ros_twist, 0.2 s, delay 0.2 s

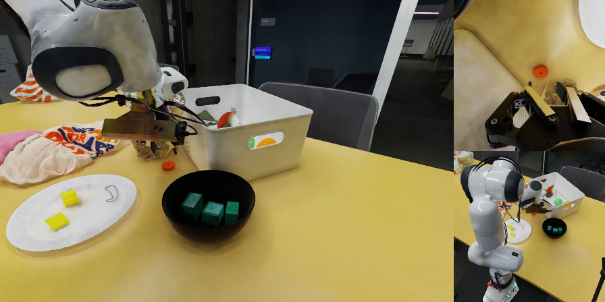R 549 58 61, 37 19 -91, -43 90 1, 54. Camera 170 -333 332, 78 42 -47, 48 -88 1

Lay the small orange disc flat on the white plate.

twist: {linear: {x: -0.002, y: 0.001, z: -0.049}, angular: {x: 0.00, y: 0.00, z: 0.00}}
gripper: {position: 0.053}
